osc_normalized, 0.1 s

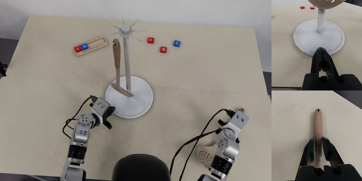R 341 -380 16, 58 -46 -67, -62 -78 0, 19. L 390 98 32, 67 -58 -47, -64 -77 2, 0. Camera 3 -2 880, 49 1 -87, 4 -100 1

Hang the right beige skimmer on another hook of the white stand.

[0.002, 0.094, 0.128, 0.010, -0.130, 0.100, 1.00, 0.000, 0.000, 0.000, 0.000, 0.000, 0.000, 1.00]
